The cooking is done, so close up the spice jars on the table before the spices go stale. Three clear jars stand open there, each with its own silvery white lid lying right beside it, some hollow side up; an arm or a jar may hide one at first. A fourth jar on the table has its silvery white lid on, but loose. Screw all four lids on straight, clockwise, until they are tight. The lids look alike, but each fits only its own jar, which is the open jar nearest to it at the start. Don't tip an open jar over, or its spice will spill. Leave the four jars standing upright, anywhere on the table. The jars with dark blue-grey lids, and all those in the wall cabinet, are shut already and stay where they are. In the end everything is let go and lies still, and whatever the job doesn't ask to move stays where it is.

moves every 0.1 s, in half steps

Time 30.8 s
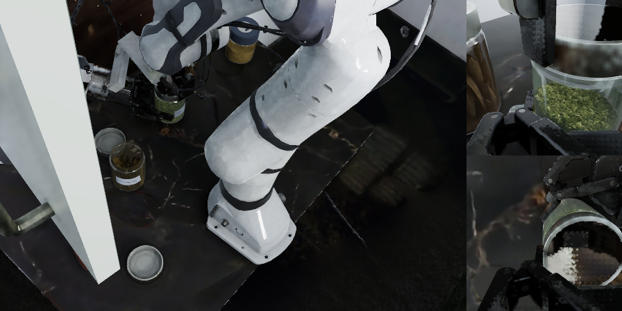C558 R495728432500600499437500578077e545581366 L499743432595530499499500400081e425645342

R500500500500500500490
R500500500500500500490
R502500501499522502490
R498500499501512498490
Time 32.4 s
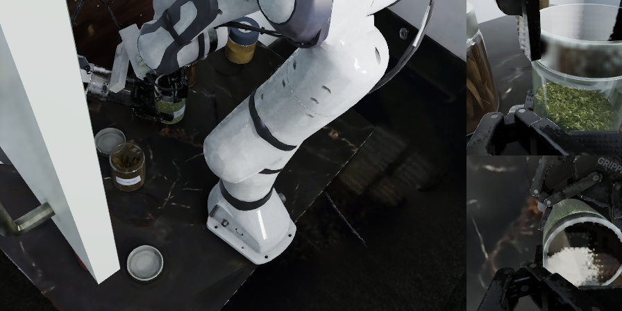C558 R495728432500600499461501592078e544581365 L499743431595530498498500400081e425644342

R499498502500502500514 L501502503500498500514
R499498502502502501510 L500502504500498500507
R499498502502500501510 L482496504500498500507
R502500501500496500506 L465486502
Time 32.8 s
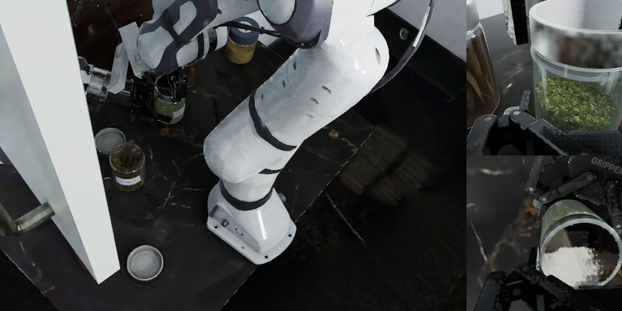C558 R494727432499600499463500593088e545581365 L497744432595531499499500400088e424644342

R505486498 L442470500
R504468500 L434468495
R491462497500490500500 L437468479500498496500
R481472493501484498500 L445470465500494494500
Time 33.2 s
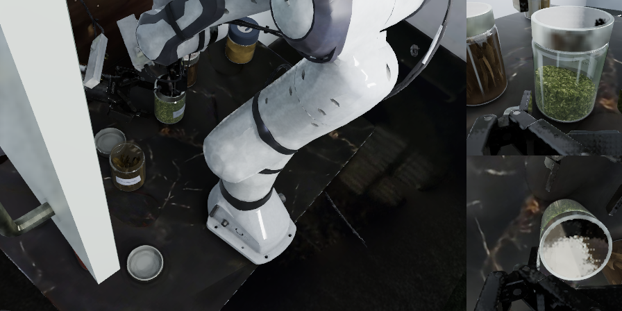C558 R493721432499600499460500591087e548582361 L484739430596529501501500400088e418639340

R466488489501478498500 L449470453501492492500
R459490491499476497500 L453466455503492491500
R457492490498476499500 L455466456503492491500
R458496482498474499500 L453468455501492492500
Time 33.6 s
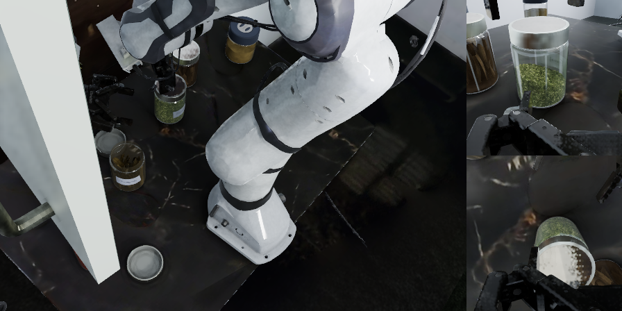C558 R484719430500600499445500584087e547582362 L473734420597525507507500400088e411629335

R458500474500472500500 L453468455501492492500
R460502470500472500500 L452468457503492491500
R461502468500474500500 L453468455503492491500
R464502465500474500500 L453468455503492492500
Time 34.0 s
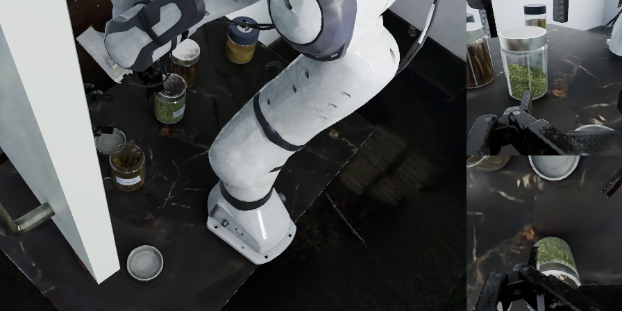C558 R475719424500600500431500572087e546581363 L463729411597519513513501401088e405621329

R465502462500474500500 L453466455503492492500
R470506461500472500500 L453468455502490490500
R470510461500472500500 L451470454502490490500
R470512461500474500500 L450470456503492492500
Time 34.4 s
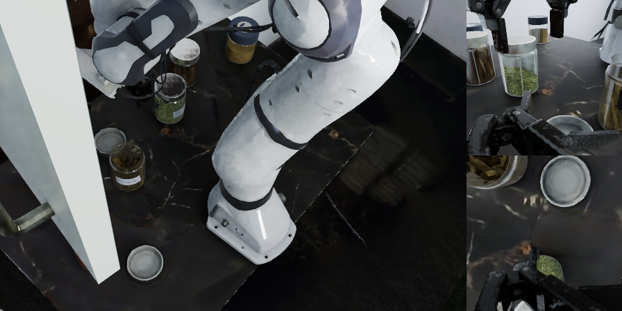C558 R469719417500600500420500560087e545581364 L454725402597514519519500402088e401615324

R474520461500474500500 L452466457503492492500
R478526462500472500500 L455468456503492492500
R478530462500472500500 L453470455503492492500
R479536469500474500500 L450470456503492492500
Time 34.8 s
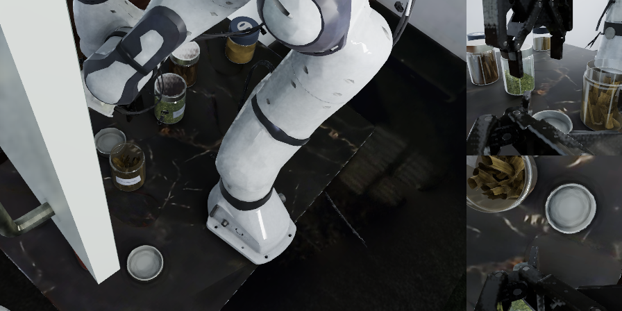C558 R462724408500600500409500542087e539581366 L442719392596509526526501403088e396610317

R483542477500474500500 L451468454503494492500
R485546482500474500500 L453470455503494491500
R492528488500484500500 L473480475502496494500
R494524493500486500500 L478482479501496496500
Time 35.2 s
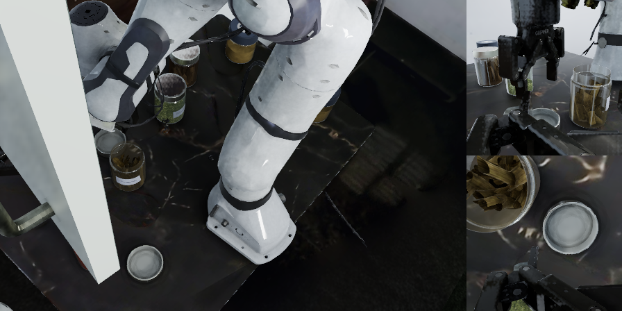C558 R459731404500600500405500530087e530582370 L434716385595505530530500405088e393607312

R499526497500482500500 L480480478501496496500
R498534495500482500500 L470478472502496494500
R499524497500488500500 L478484479
R500514500500490500500 L487488489501498496500
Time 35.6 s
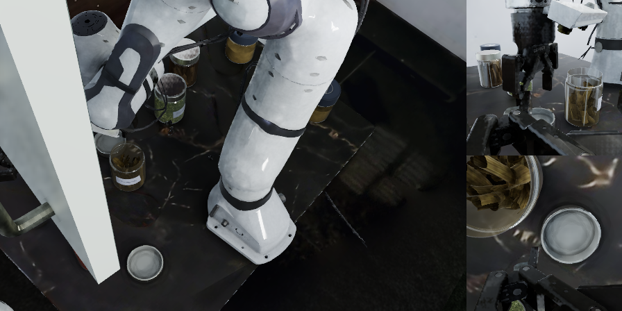C558 R459736403500600500402500521087e525583372 L429713380595503532532500405088e392605309

R502514501500490500500 L488486491
R500518500500492500500 L485486488
R500516500500492500500 L487486489503498497500
R502512501500492500500 L491488490
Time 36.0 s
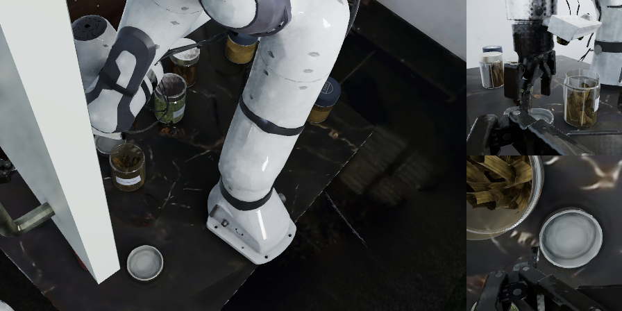C558 R458739403500600500401500516087e521583374 L427712378594501534534500406088e391605308

R504510500500492500500 L490490492
R503512499500494500500 L489488494
R502514501 L492488493501498498500
R502510501 L496490494
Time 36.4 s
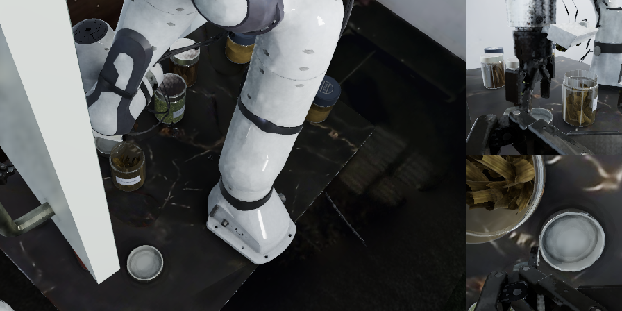C558 R458741403500600500401500515087e519584374 L425711377594501534534500406088e391604307

R502504501 L497492497
L499492502
R504500500 L499492504
R504500500 L499492502
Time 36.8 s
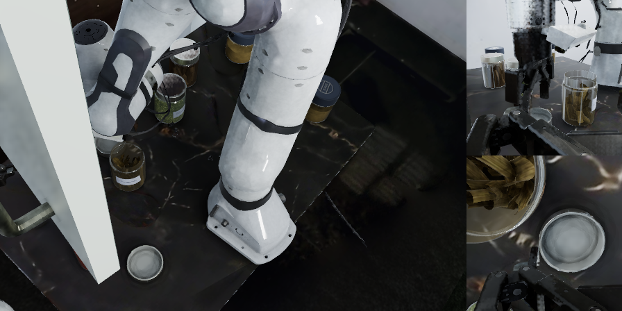C558 R458742403500600500401500514087e519584375 L425711376594501535535500406088e391604306

L499492502
L499492502
L499492502
L499492502
L499496502
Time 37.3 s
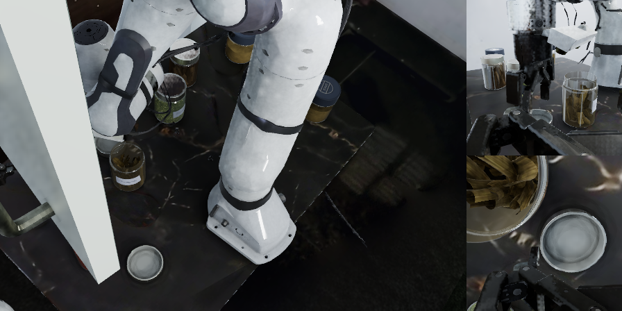C558 R459742403500600500401500513087e519584375 L425711377594500535535500406088e391604306

hold
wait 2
R503516503 L500498500538500514500
R505528504 L500498500568500525500
R502532505 L501500498560500522500
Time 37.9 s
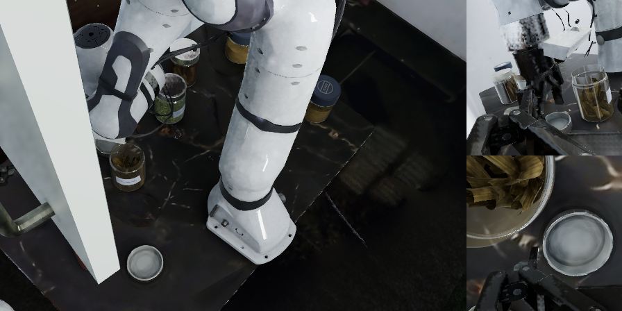C558 R460745403500600500401500513087e516585376 L425710377594500535533532412088e390604306

R499526504 L501502498551502519500
R497518503 L501502498547502517500
R497518501 L501504498541500515500
R497516501 L501504498539500515500
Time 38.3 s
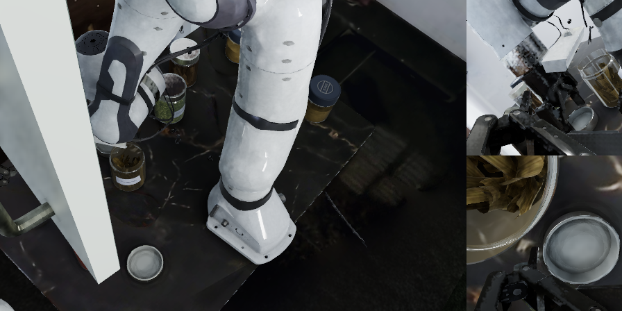C558 R460749404500600500401500513087e511587378 L425710377594500535527564428088e389604305

R497514501 L501504498534500512500
R497514501 L501502498560500522500
R497514501 L501502498592500534500
R496510500 L501504496556502521500
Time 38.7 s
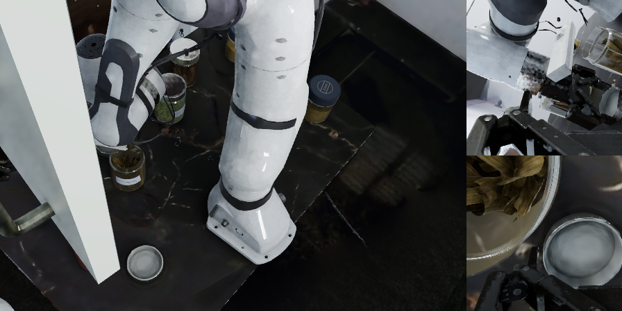C558 R460751404500600500401500513087e508588379 L425710377594500535513593465088e389604305

R496504500 L501504496515502506500
hold
hold
hold
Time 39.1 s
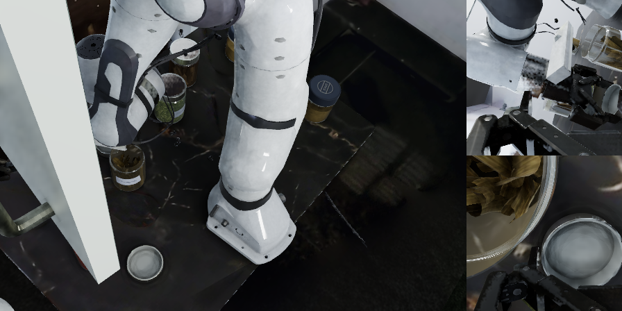C558 R459751404500600500401500513087e508588379 L425710377594500535512594469088e388604305

R500502500500500500460 L500502500543500516500
R500502500500500500460 L500502500586500532500
R500482500498496499460 L501504498598500536500
R500464500498494499460 L501504498594500535500
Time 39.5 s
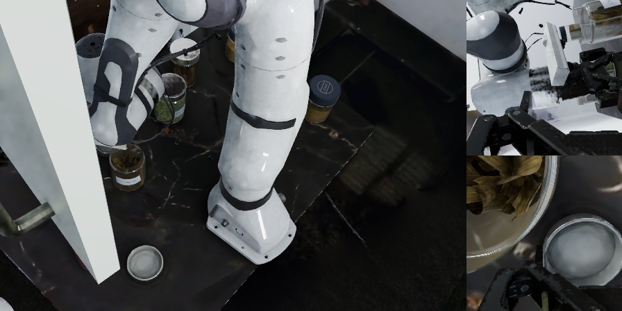C558 R459749404500600500401500511078e510588379 L425710377594500535490595528088e387604304

R500468500498498499460 L501502498556500521500
R501460496494490500460 L501502498553500519500
R502446494490480503490 L500502500577500528500
R500440500490484503490 L501502498560500522500
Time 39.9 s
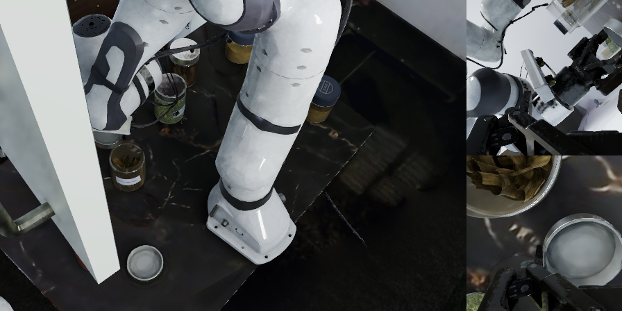C558 R459742404500600496400500503078e518584375 L425710377594500535476571566088e387604304

R502440494491484501490 L501502498554500520500
R501446492490480498490 L501502498568500525500
R498438495489482500490 L501502498560500522500
R497432490489482500490 L516502504528500510500
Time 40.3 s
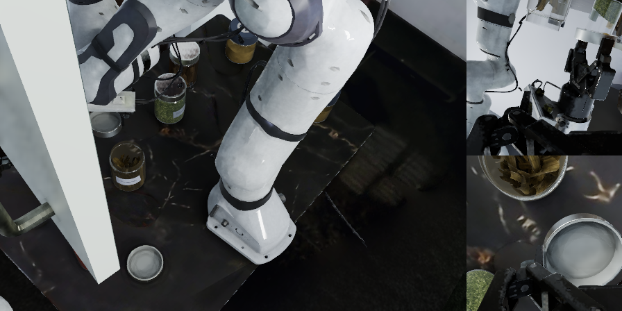C558 R459727403500599488401499488078e532581368 L425710377594500535467530589088e386605303

R495438483490480498490 L529502509
R491432479488478498490 L538502514
R494454487492486499490 L522502510
R492466476492486499490 L528500510
